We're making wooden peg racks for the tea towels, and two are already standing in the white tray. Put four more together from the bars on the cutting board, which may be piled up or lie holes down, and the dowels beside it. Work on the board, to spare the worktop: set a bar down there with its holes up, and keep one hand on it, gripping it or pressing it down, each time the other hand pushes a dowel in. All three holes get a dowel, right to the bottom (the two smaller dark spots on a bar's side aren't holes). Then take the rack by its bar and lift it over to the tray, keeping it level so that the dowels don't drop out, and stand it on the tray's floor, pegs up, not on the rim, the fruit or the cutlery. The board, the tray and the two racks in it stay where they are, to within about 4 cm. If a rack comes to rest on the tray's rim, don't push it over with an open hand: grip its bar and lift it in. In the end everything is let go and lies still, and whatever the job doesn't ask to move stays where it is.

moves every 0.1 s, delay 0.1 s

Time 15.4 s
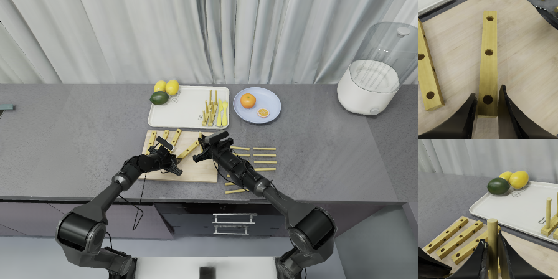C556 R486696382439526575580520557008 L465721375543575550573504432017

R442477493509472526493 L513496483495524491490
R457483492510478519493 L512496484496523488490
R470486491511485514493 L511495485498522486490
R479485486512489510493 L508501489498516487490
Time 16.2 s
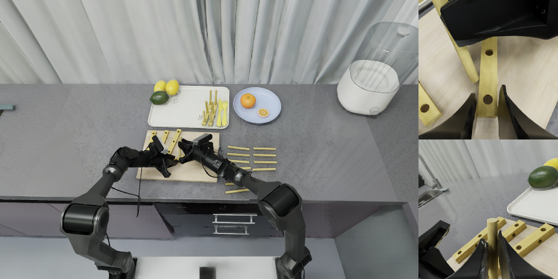C556 R467710386423514562562537569008 L462724374563570535549500413017

R491464481512492508493 L508513490494502495490
R492462482512492508493 L504510494496501498490
R493461483512492508493 L500507497498500500490
R493461483512492508493 L499506498498500500490
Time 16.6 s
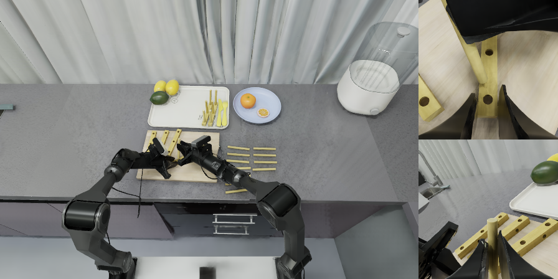C556 R466711385422515561562537569008 L461728375561571536550501413018

R493461483512492508493 L500506496498501500490
R494463485511493508493 L503505493497502499490
R495468488509495508493 L506505491496502497490
R496479491506496506493 L507504489495503497490
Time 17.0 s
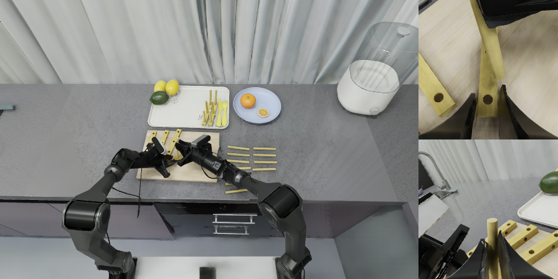C556 R465705383420509559558535574008 L459728378557572540552506415018

R498489495504498504493 L508504489495503496490
R499496498 L508504488494503496490
L509505488494504496490
L508504489495503496490
